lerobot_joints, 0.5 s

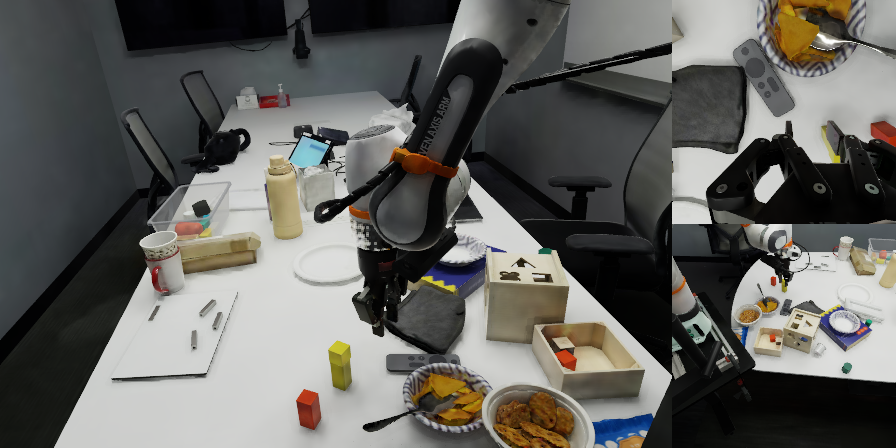R joints -4 28 9 -130 -14 157 8, 522 53 127, -1 -2 -100, -11 99 -2, 44. Camera 86 540 625, 68 -61 -42, -70 -71 -8
{"j1.pos": -4.1, "j2.pos": 27.6, "j3.pos": 8.7, "j4.pos": -130.2, "j5.pos": -14.2, "j6.pos": 156.9, "j7.pos": 7.9, "grip.pos": 50}

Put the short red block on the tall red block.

{"j1.pos": -10.6, "j2.pos": 18.8, "j3.pos": 8.6, "j4.pos": -144.8, "j5.pos": -11.9, "j6.pos": 163.8, "j7.pos": 3.2, "grip.pos": 51}
